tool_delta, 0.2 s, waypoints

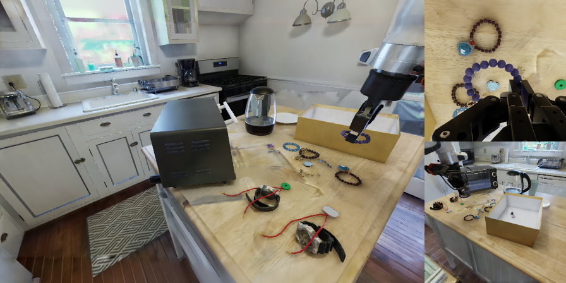R 366 222 408, -10 99 13, -77 1 -64, 9. Camera 382, -3 47 88, 100 6 0

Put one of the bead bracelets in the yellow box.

R496491502503501499491
